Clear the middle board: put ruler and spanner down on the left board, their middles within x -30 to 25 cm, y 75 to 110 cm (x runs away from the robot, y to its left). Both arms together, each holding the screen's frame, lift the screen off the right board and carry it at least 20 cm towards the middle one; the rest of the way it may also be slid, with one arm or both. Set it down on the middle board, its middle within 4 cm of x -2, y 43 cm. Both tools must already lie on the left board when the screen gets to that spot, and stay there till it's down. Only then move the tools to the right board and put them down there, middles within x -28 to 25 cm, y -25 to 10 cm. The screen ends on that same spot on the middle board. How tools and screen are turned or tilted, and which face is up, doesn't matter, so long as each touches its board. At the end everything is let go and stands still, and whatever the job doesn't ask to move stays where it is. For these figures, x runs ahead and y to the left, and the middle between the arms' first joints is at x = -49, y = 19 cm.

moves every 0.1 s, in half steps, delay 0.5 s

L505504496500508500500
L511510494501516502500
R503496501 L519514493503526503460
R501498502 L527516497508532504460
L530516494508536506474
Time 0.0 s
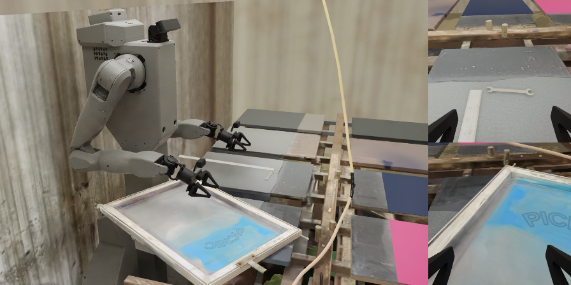C520 R500696629587538468465502406089e353683689 L542690743589533467466500406089e392683794

L530518496508536506495
L530518496511534507500
L531518497513534506500
L530514496513534506500
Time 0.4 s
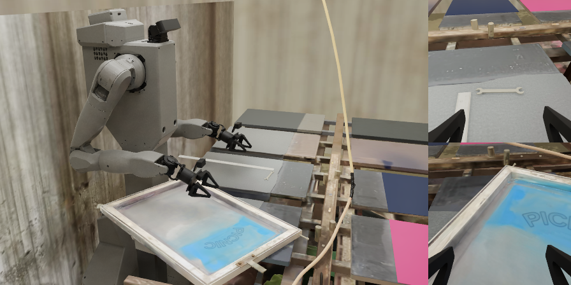C520 R500696629587538468465502406089e353683689 L544692739581534452450498414054e398683802

L530516496513534508500
L530516496516534509500
L533514497517532507500
L534512501517532505500
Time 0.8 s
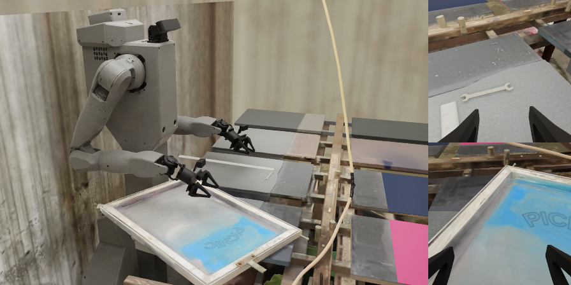C520 R500696629587538468465502406089e353683689 L548695737565541435429500429048e414683815

L532512499519532506500
L534512501521530505500
L537508502520528503500
L539508503522528501500
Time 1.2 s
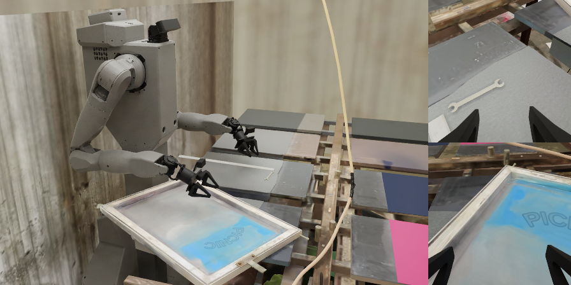C520 R500696629587538468465502406089e353683689 L551699734544550425414500449048e432679826

L537508504522530501500
L539506503522528501500
L541502502523528498500
L540502500524528496500
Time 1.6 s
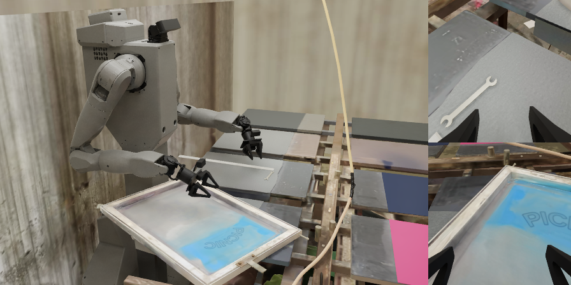C520 R500696629587538468465502406089e353683689 L554702732523560424404500471048e451674833

L540502500524528496500
L540502500523528494500
L542500500523528494500
L540500499523528494500
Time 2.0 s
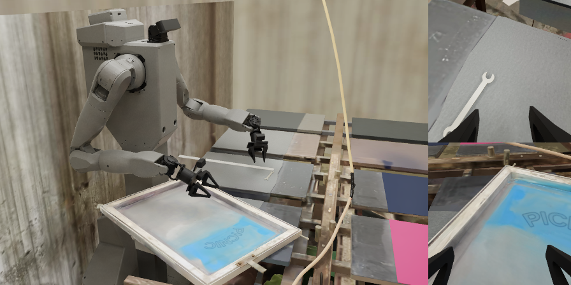C520 R500696629587538468465502406089e353683689 L557706730505572430400500493048e468668834

L540498499523526492500
L534494499513514493500
L527494499511510494500
L518502498513514495500
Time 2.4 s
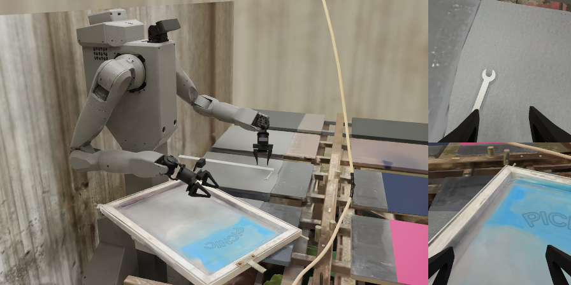C520 R500696629587538468465502406089e353683689 L560709729492582443401501515048e482662831

L516508498515518495500
L519496493507510495500
L520494497506508494500
L517502500511510494500
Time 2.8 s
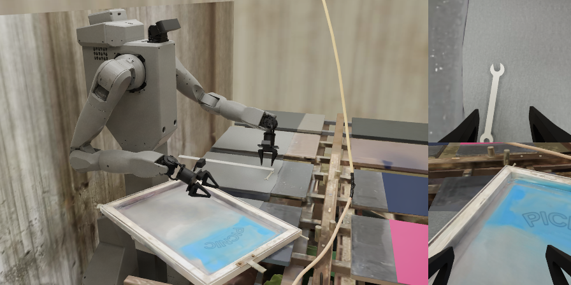C520 R500696629587538468465502406089e353683689 L566709729488588454404502529048e492658826

L513504502511508496500
L513500495506506498500
L510496499
L510498503
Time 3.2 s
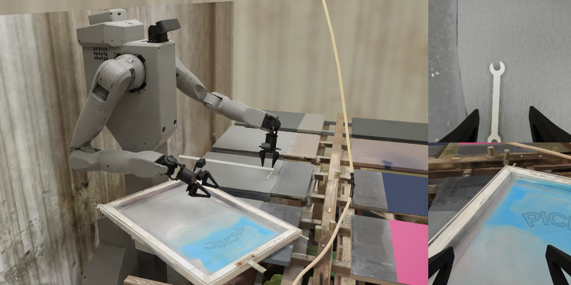C520 R500696629587538468465502406089e353683689 L567710728487592462408503538048e496657823

L506500504
L506500504
L506500504
L505500502
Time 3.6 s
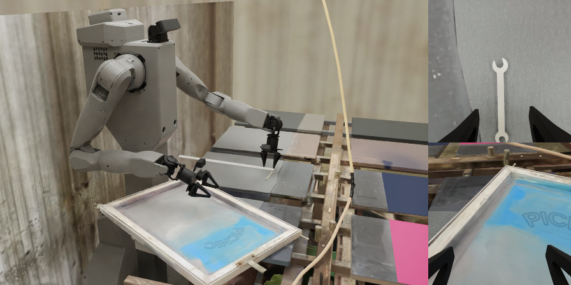C520 R500696629587538468465502406089e353683689 L568711727486593467410502543048e498656822

hold
hold
hold
hold
L499514498500498500485
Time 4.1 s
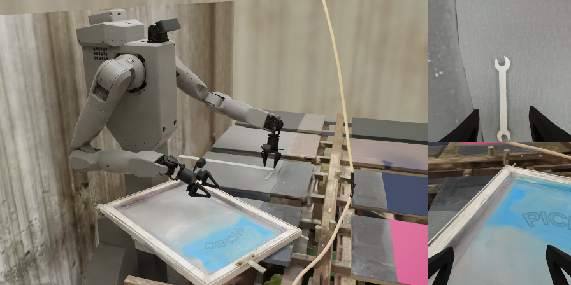C520 R500696629587538468465502406089e353683689 L569711728487594467410502543048e498656821

L498528494499498498485
L495528493500498500492
L492526494
L494524496
L497520497
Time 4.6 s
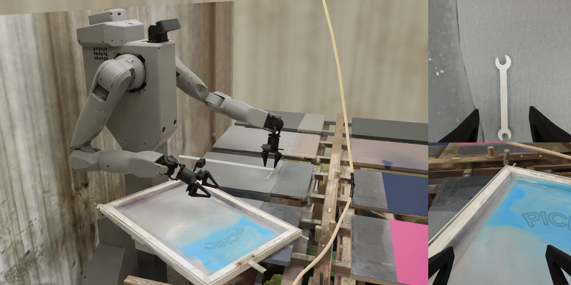C520 R500696629587538468465502406089e353683689 L569711728487594468410502543041e498656821

L497520497
L497520497
L495520498
L495518498
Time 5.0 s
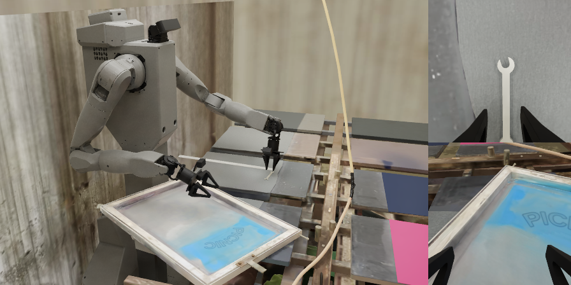C520 R500696629587538468465502406089e353683689 L569716727487594467409502542032e498658820

L495516498
L497516497
L497516497
L497516497
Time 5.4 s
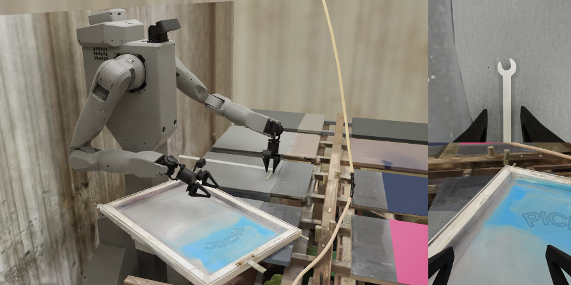C520 R500696629587538468465502406089e353683689 L569719726487594467409502542032e497659818

L497516497
L497516497
L495516498
L495516498
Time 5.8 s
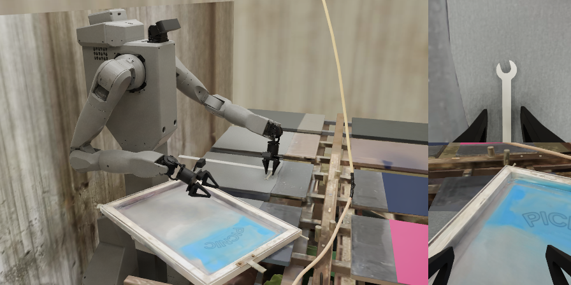C520 R500696629587538468465502406089e353683689 L569721726487594467409502542032e497659818

L495514498500500500468
L495514498500500500468
L491514499500500500483
L486514503501500504492
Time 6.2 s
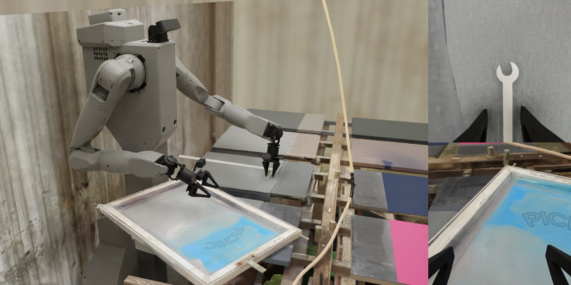C520 R500696629587538468465502406089e353683689 L569723726487594467409502542032e497660817

L486514503501500504493
L486512503501500504492
L486512503
L486514503
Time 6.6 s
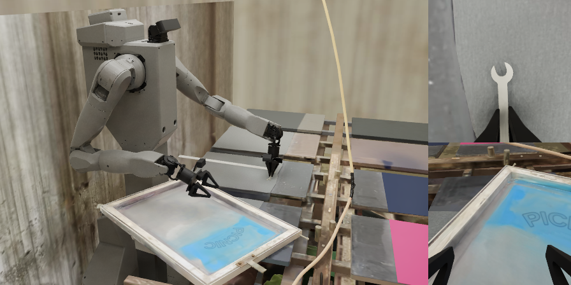C520 R500696629587538468465502406089e353683689 L570722725490594466409505542008e497660817

L486514503
L486514503
L500500500500500500493
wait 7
L498488501
L498474501
L498460520500502500493
L505448537499504496493
L507456561501504496493
L505468575501506496493
L497484575499508498493
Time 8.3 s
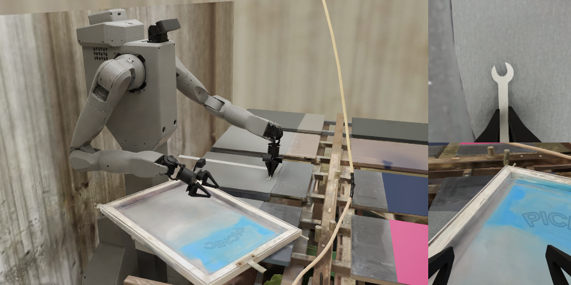C520 R500696629587538468465502406089e353683689 L569722725488594467409503542008e497660818

L495490574500506500493
L496492573502506499493
L496490573501508497493
L498490573499508496493
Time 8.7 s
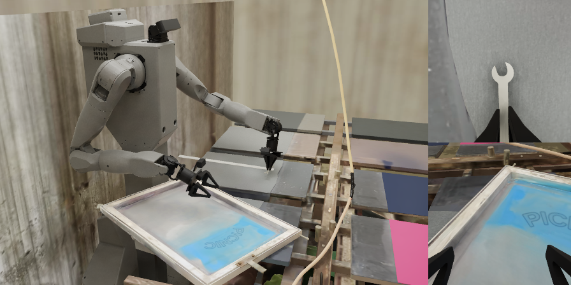C520 R500696629587538468465502406089e353683689 L568715733487594467411504546008e495656825

L496492573499506498493
L496494573501506497493
L498492571499506498493
L497490569499508498493
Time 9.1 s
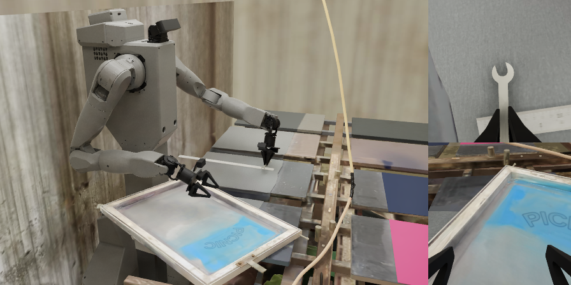C520 R500696629587538468465502406089e353683689 L565715747484594469414503551008e492652834

L499490570501508496493
L498492573501506496493
L498490571499506498493
L496492572499506498493
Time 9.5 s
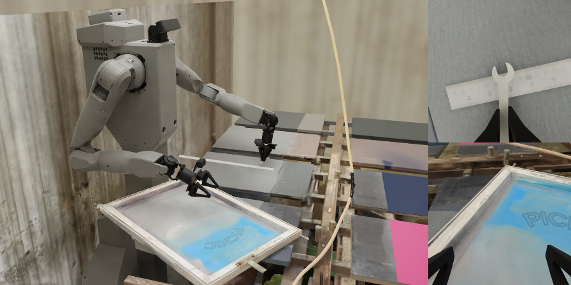C520 R500696629587538468465502406089e353683689 L563715760482593469417502555008e488647843

L498492571499506498493
L498492573501508497493
L498492573501508497493
L499490570499506498493
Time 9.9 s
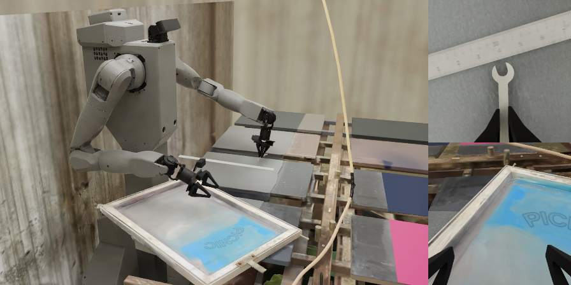C520 R500696629587538468465502406089e353683689 L561715774481594471420502560008e484641851

L498490571499506498493
L498492573501506497493
L498492573501506497493
L498490571499506498493
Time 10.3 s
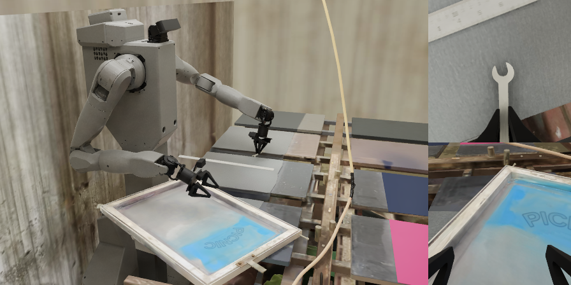C520 R500696629587538468465502406089e353683689 L559715787479594472424502565008e481635857

L498490571499506498493
L498490573501506497493
L498490571501506497493
L499492568499508498493
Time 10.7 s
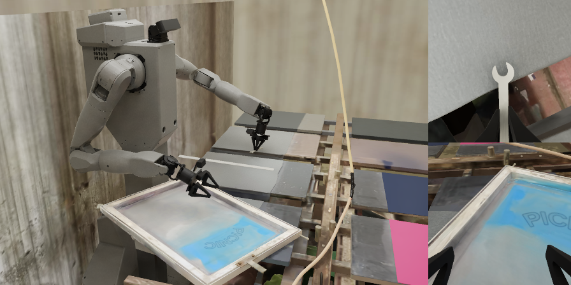C520 R500696629587538468465502406089e353683689 L557715801477594473427502569008e478628862

L500494566499508498493
L505494543
L504496535
L504500530499504496493
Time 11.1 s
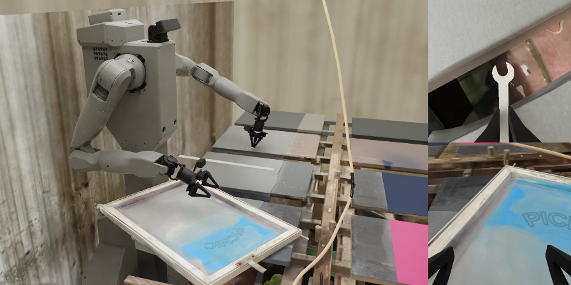C520 R500696629587538468465502406089e353683689 L554715814475593474431502572008e476621866

L503502531
L504500530
L505494515
L506498506
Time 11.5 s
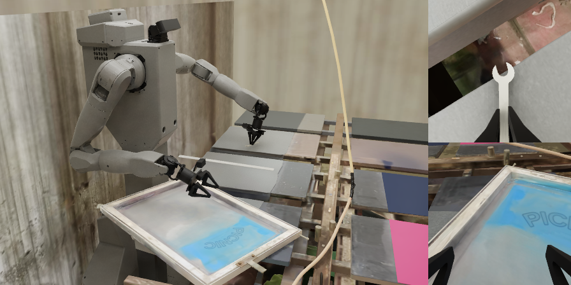C520 R500696629587538468465502406089e353683689 L553716824474593475434502575008e475617869

L510504503
L508508504499502498493
L506508500
L508502493
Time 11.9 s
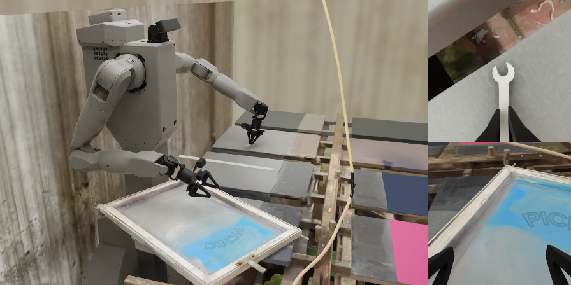C520 R500696629587538468465502406089e353683689 L552718829474593476435501576008e474616869

L509502495
L509504497
L509502497497500497528
L509498495497500497528
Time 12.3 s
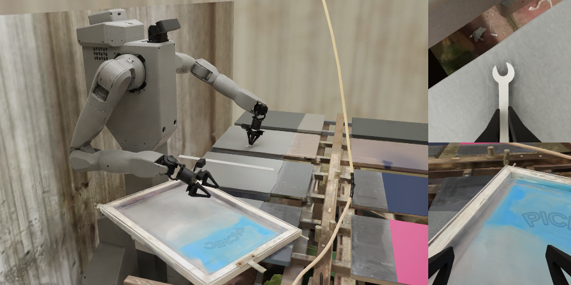C520 R500696629587538468465502406089e353683689 L552720831474594477435501576008e474617869

L509494495499500496522
L509492495
L509490495
L509492495
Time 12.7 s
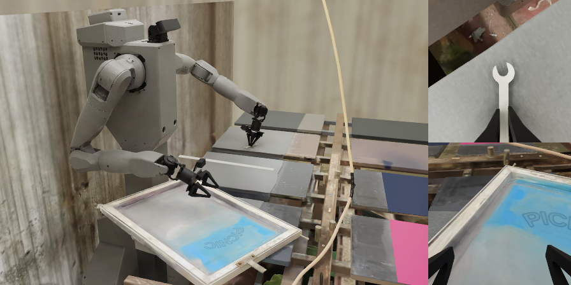C520 R500696629587538468465502406089e353683689 L552722831474594476435501576013e474619868

L505494496
L504496499
L503496501
hold
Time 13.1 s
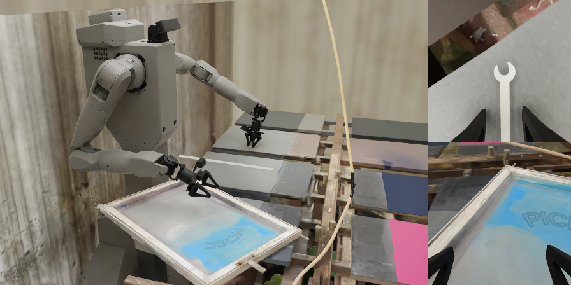C520 R500696629587538468465502406089e353683689 L553722831474594476435502576034e474619868

hold
hold
hold
hold
